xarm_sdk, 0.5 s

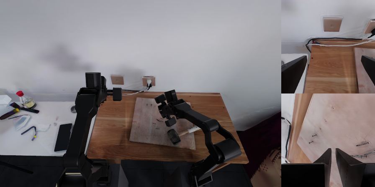R 366 -67 77, 48 32 -82, -70 -42 -58, 7. L 348 235 276, 76 0 -66, 0 -100 0, 86. Camera -118 47 838, 63 1 -77, 2 -100 0
right.set_servo_cartesian([365.6, -67.5, 76.9, -144.8, 1.2, -58.2])
right.set_gripper_position(68)
left.set_servo_cartesian([347.8, 234.8, 276.1, 179.6, -49.0, 0.4])
left.set_gripper_position(850)

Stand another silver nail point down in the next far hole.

right.set_servo_cartesian([347.6, -82.3, 62.3, -169.9, 20.8, -102.0])
right.set_gripper_position(79)
left.set_servo_cartesian([347.8, 234.8, 276.1, 179.5, -49.1, 0.5])
